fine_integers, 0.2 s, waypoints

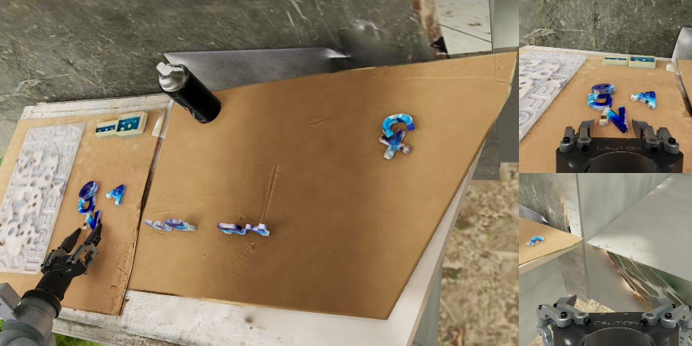R 296 -557 223, 70 41 -58, 51 -86 1, 101. L 322 566 16, 86 21 -47, 24 -97 0, 56. Camera 175 -202 704, 33 47 -82, 18 -88 -44
29648,-55740,22306,-25114,-7008,-12943,10100,32213,56630,1553,-25698,-3112,-15514,5558

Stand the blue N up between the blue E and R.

29648,-55740,22306,-25114,-7008,-12943,10100,32415,56603,1238,-25740,-3050,-15465,5594
